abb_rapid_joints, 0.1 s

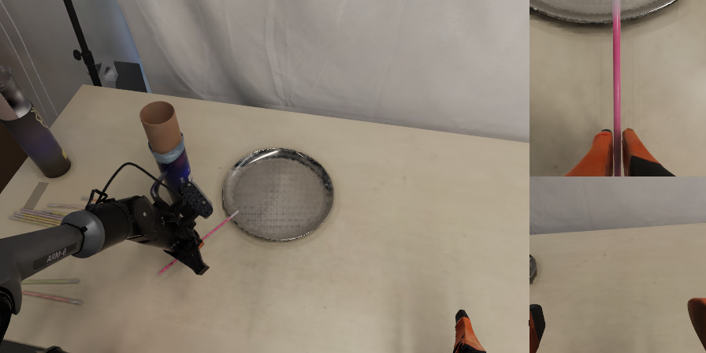R joints 0 0 -1 3 23 2, 174 -284 185, 97 5 -25, 4 -100 -5, 100. L joints -11 86 -34 -30 25 56, 274 212 65, 33 -23 -92, -64 -77 -4, 3. Camera -24 16 725, 59 11 -80, 19 -98 0
T_ROB_R: MoveAbsJ [-0.2,-0.3,-1.0,2.6,23.4,1.9], vmax, fine, tool0;
T_ROB_R: g_MoveTo 99.8;
T_ROB_L: MoveAbsJ [-10.5,86.0,-33.8,-30.2,24.7,56.3], vmax, fine, tool0;
T_ROB_L: g_MoveTo 3.3;

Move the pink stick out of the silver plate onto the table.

T_ROB_L: MoveAbsJ [0.1,84.9,-26.7,-33.2,21.1,62.5], vmax, fine, tool0;
T_ROB_L: g_MoveTo 0.0;
